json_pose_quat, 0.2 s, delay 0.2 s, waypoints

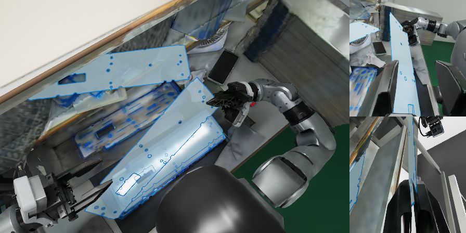R 218 -170 273, 32 92 22, -76 11 64, 2. L 215 113 348, -9 -99 -12, -99 7 13, 40. Camera 118 19 718, 26 -20 -94, -62 -79 0
{"right": {"position": [0.218, -0.170, 0.273], "rotation": [0.439, -0.162, 0.602, 0.647], "gripper": 0.002}, "left": {"position": [0.215, 0.113, 0.348], "rotation": [0.520, 0.540, -0.516, 0.414], "gripper": 0.040}}

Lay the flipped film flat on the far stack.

{"right": {"position": [0.209, -0.141, 0.318], "rotation": [0.492, -0.303, 0.557, 0.597], "gripper": 0.000}, "left": {"rotation": [0.519, 0.540, -0.517, 0.414], "gripper": 0.039}}
